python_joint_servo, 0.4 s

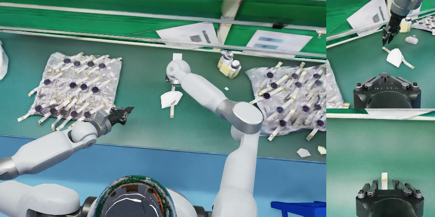R joints 4 77 -63 56 128 -35 51, 667 -62 45, 34 1 -94, 2 -100 -1, 36. L joints 49 -23 27 -116 -60 15 -12, 469 124 119, 65 -51 -56, -61 -79 0, 0. Camera 35 -37 1246, 36 2 -93, 8 -100 1
right.servo_j([0.066, 1.336, -1.103, 0.974, 2.233, -0.619, 0.894])
right.gripper.move(0.036)
left.servo_j([0.847, -0.396, 0.474, -2.018, -1.048, 0.253, -0.206])
left.gripper.move(0.000)

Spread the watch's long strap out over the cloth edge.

right.servo_j([0.062, 1.353, -1.116, 0.938, 2.219, -0.619, 0.866])
